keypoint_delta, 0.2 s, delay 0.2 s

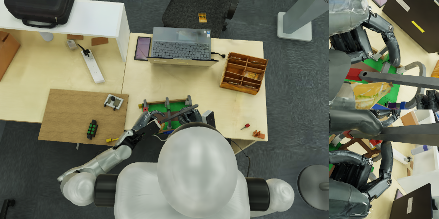R 63 1051 343, -93 -31 18, 16 8 98, 10, tips 29 115 122, 18 132 131, 2 107 74, -19 110 78, -39 109 74. L -4 1081 326, 91 41 5, 7 -4 -100, 27, tips 55 -112 114, 58 -146 129, 28 -105 67, 7 -114 72, -12 -119 68. Camera 1323, 0 94 33, 100 0 0

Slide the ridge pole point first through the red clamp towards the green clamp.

R500500500502501510499499490t500500500 L516504510498504506498503497i500500500
